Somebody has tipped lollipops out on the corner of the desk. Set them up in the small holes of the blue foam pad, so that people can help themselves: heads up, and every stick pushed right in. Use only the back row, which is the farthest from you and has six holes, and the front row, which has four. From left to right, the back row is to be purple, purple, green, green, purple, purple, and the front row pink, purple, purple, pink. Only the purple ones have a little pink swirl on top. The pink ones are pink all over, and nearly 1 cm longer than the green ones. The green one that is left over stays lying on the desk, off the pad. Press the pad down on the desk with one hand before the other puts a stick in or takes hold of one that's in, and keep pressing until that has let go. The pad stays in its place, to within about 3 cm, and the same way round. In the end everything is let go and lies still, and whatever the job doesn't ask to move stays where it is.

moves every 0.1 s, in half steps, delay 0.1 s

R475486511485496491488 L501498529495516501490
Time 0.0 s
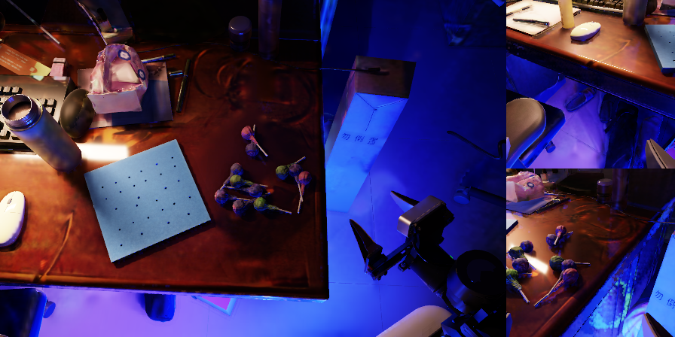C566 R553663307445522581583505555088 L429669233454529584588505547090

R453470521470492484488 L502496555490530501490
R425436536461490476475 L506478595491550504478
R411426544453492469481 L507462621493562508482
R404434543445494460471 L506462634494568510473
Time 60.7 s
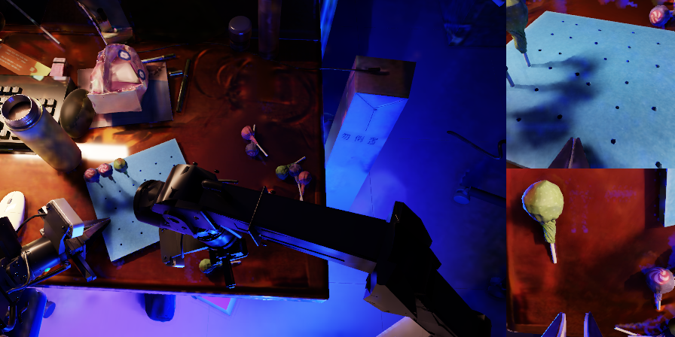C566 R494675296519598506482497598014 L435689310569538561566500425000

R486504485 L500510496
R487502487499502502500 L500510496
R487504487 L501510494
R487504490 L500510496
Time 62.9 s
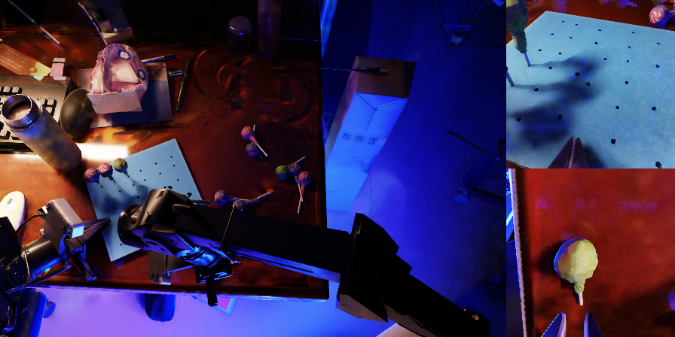C566 R489685290523597501486502599014 L435689310569538561566500425000

R496530502 L500510496
R496522502 L503510495
R499512502500500500485 L503510495
R500506500500500500485 L500510496
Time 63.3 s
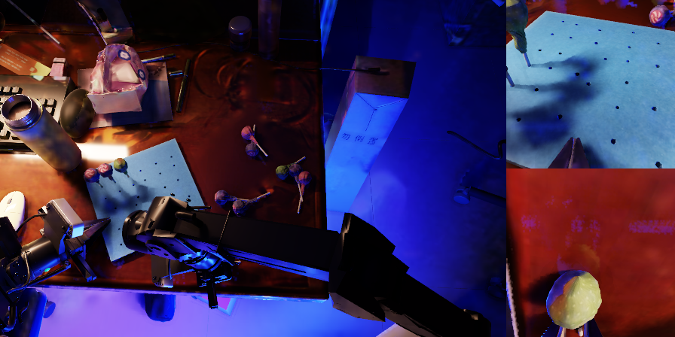C566 R489690290523597501486502599010 L435689310569538561566500425000

R500488500500500500495 L500510496
R500474500 L500510496
R497454501501500503500 L500510496
R496442500501500505500 L500510496
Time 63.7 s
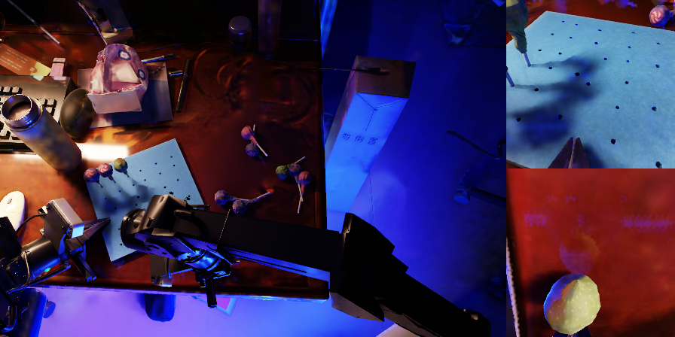C566 R488688290523597501486502599002 L435689310569538561566500425000

R497444498 L501510494
R497450498 L501510494
R499472497 L503510495
R502488497 L502510497
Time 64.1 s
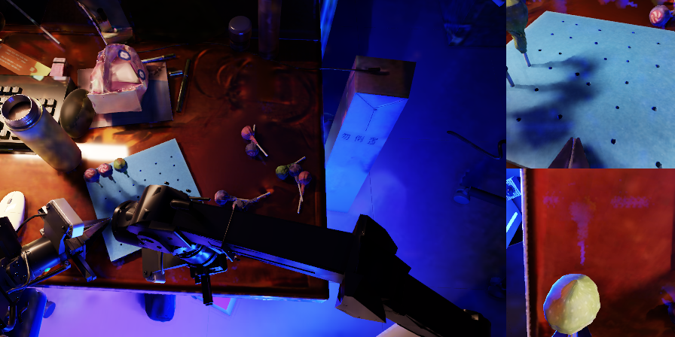C566 R487679290520598502486501599003 L435689310569538561566500425000

R504498498 L500510496
L500510496
L500510496
L500510496
L500510496
L501510494
L501510494
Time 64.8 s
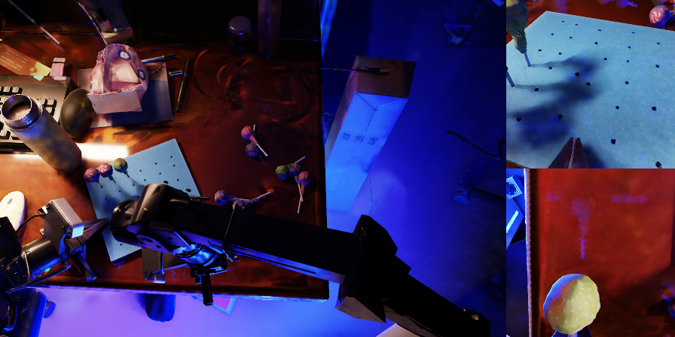C566 R487679290521598501486501599003 L435689310569538561566500425000

L500510496
L502510497
R488488516501506514498 L503510495
R477480531500512528498 L501510494
R454466557498520550498 L500510496
R440460576499526564498 L500510496
R427458587497526575498 L500510496
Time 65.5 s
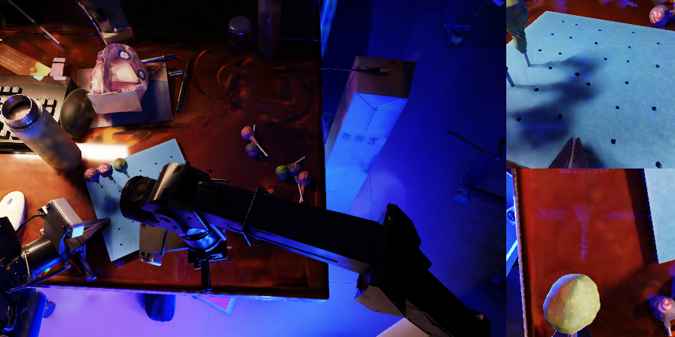C566 R484674296502600499494501600003 L435689310569538561566500425000

R419456592498522581498 L501510494
R413466595499516583498 L501510494
R412472596501510587498 L503510495
R411486598504504586498 L503510495
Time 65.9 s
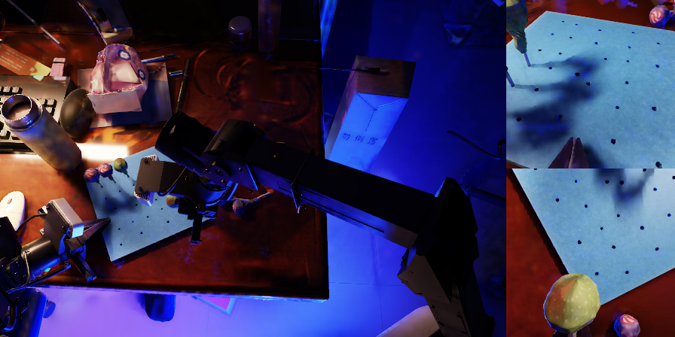C566 R473669312456590500508504600003 L435689310569538561566500425000

R410492600508498588498 L500510496
R409500597511492583498 L500510496
R412512589512488577498 L500510496
R420520559512490554498 L501510494
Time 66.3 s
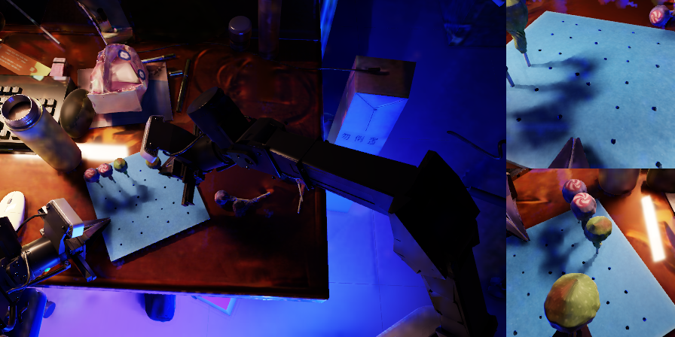C566 R459671330419558502506505600003 L435689310569538561566500425000

R427522533510494534498 L500510496
R437514511508496519498 L501510494
R451514503504498512498 L501510494
R473508502501498505498 L503510495
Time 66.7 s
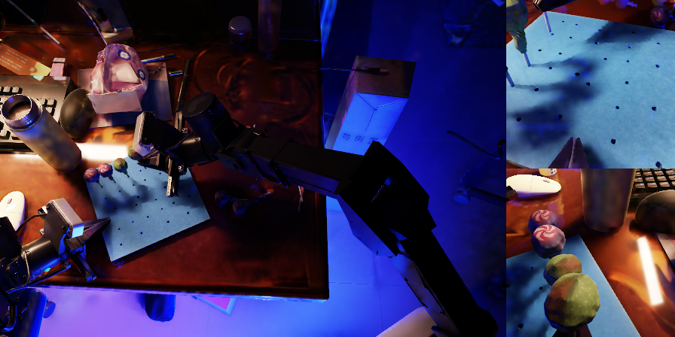C566 R448677336410543501502502600003 L435689310569538561566500425000

R487500506 L502510497
R493494508 L500510496
R495496504 L500510496
R497500505 L500510496
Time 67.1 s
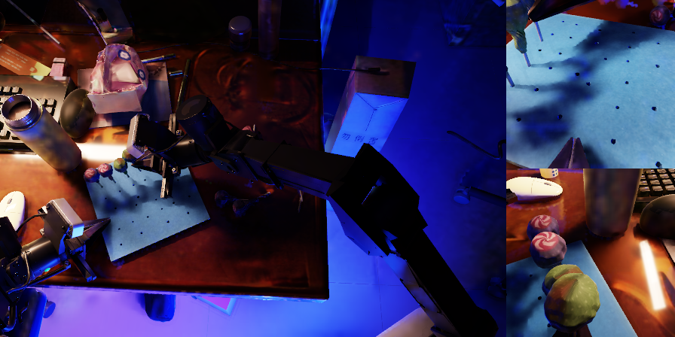C566 R446678336409542500501502600003 L435689310569538561566500425000

R497498505 L501510494
R498498503 L501510494
R499496502 L500510496
L503510495
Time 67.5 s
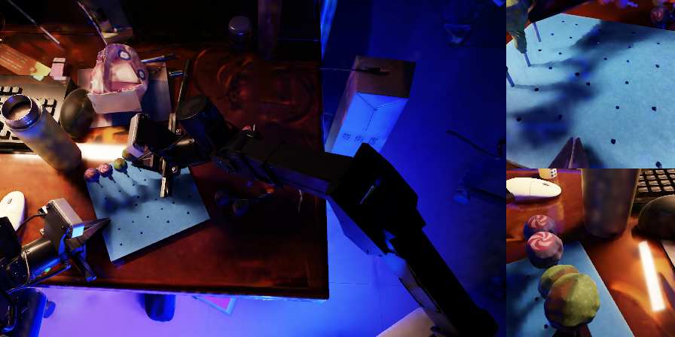C566 R445678336409541501501502600003 L435689310569538561566500425000

L503510495
L500510496
L500510496
R500506500500502500498 L500510496
R501514503500504500498 L500510496
R502520504 L501510494
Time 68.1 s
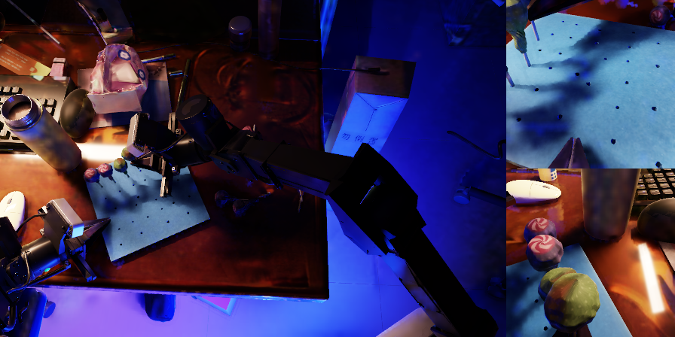C566 R445678336409540501501501600003 L435689310569538561566500425000

R502524504 L501510494
R503522502 L501510494
R502522501 L503510495
R501522503 L503510495
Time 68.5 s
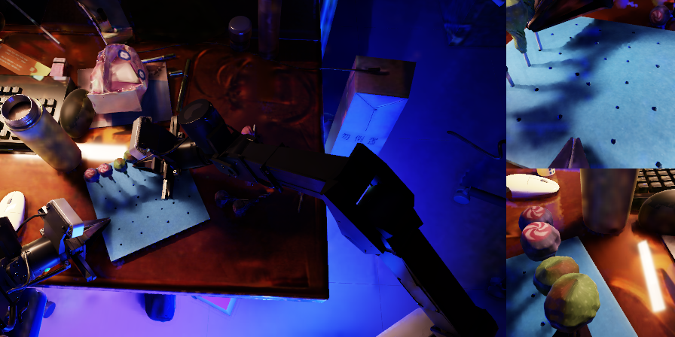C566 R445681336408540501502502600003 L435689310569538561566500425000

R501522503 L500510496
R502518501 L500510496
R502514501 L501510494
R502508501 L501510494
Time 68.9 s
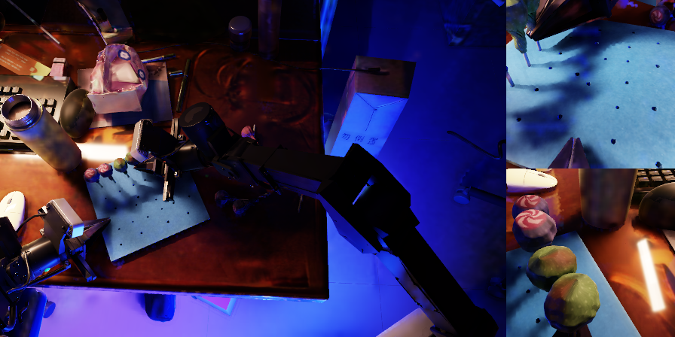C566 R445683337408540502502501600003 L435689310569538561566500425000

R502506501 L500510496
R502506501 L503510495
R502506501 L503510495
R502506501 L500510496
R502506501 L500510496
R502504501 L501510494
R502504501 L501510494
R503504499 L500510496
L501510494
L503510495
